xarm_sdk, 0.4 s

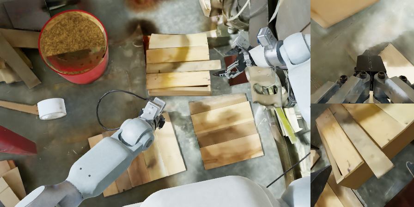R 477 -255 121, 21 64 -74, 71 -62 -34, 101. L 378 -23 10, 36 -30 -89, -64 -77 0, 0. Camera 111 43 1440, 20 -4 -98, -20 -98 0
right.set_servo_cartesian([477.3, -254.7, 121.4, -155.3, -35.7, 33.6])
right.set_gripper_position(847)
left.set_servo_cartesian([378.4, -22.7, 9.6, -179.9, -27.5, -40.0])
left.set_gripper_position(0)

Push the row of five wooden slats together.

right.set_servo_cartesian([476.5, -253.9, 121.4, -155.1, -35.7, 33.7])
right.set_gripper_position(850)
left.set_servo_cartesian([369.5, -21.5, 9.3, -179.6, -27.6, -39.9])
